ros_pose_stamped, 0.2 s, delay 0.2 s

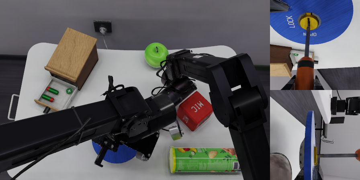R 268 -15 98, -60 76 -25, -7 25 96, 8. L 236 54 190, 31 28 -91, -89 42 -17, 20. Camera 7 0 865, 43 -2 -90, 0 -100 2
right_pose: {position: {x: 0.2678, y: -0.0153, z: 0.0982}, orientation: {x: 0.220, y: -0.758, z: -0.571, w: 0.228}}
right_gripper: {position: 0.0081}
left_pose: {position: {x: 0.2360, y: 0.0536, z: 0.1904}, orientation: {x: -0.539, y: 0.815, z: 0.033, w: 0.209}}
left_gripper: {position: 0.0199}

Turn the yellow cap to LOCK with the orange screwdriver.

right_pose: {position: {x: 0.2679, y: -0.0152, z: 0.0983}, orientation: {x: 0.220, y: -0.758, z: -0.571, w: 0.228}}
right_gripper: {position: 0.0000}
left_pose: {position: {x: 0.2359, y: 0.0525, z: 0.1834}, orientation: {x: -0.538, y: 0.816, z: 0.034, w: 0.209}}
left_gripper: {position: 0.0000}
